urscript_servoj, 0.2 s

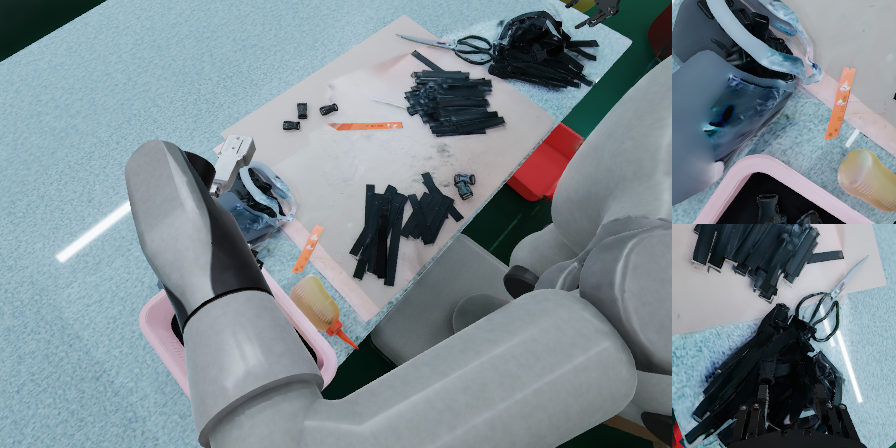R joints -70 59 67 -98 16 -13 66, 292 -499 172, 46 37 -81, 88 -29 37, 45. L joints -106 68 120 -88 -24 49 -69, 390 422 144, -4 -1 -100, -83 -56 4, 34. Camera 126 444 795, 28 -28 -92, -71 -70 0
servoj([-1.2231, 1.0218, 1.1607, -1.7066, 0.2764, -0.2328, 1.1438]) # right
rq_move(90) # right
servoj([-1.8465, 1.1826, 2.0968, -1.5319, -0.4166, 0.8471, -1.2070]) # left
rq_move(132) # left

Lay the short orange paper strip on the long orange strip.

rq_move(86) # right
servoj([-1.8094, 1.2324, 2.0584, -1.7426, -0.4774, 0.8150, -1.0710]) # left
rq_move(136) # left
